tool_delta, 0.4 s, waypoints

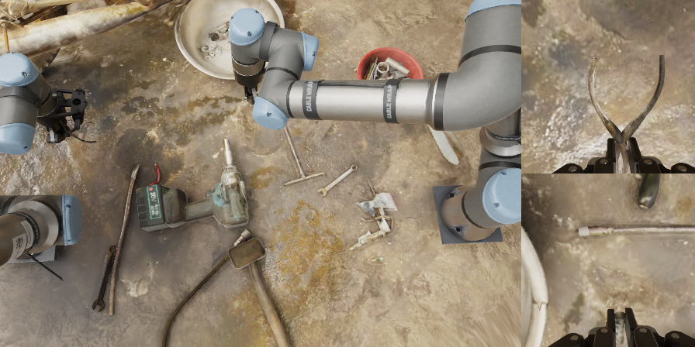R -22 1034 543, 0 100 0, 31 0 -95, 13. L -522 1035 434, -12 99 -2, 8 -1 -100, 15. Camera 1150, 1 96 29, 100 -1 0

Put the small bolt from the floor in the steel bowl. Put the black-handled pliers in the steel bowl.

R526397482502490503487 L499499498500500500485
